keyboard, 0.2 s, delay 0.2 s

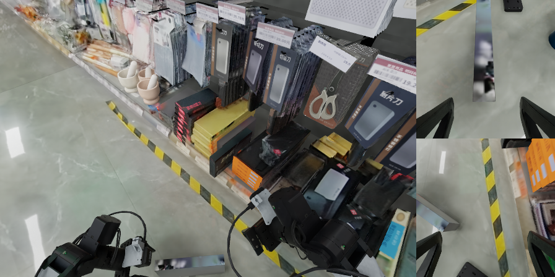R 128 617 250, -38 79 48, 78 0 62, 98. L -194 745 176, 72 69 4, 7 -2 -100, 75. Camera 886, -2 73 68, 100 2 0

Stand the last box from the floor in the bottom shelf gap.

R> a1 f1 L> f1 x1
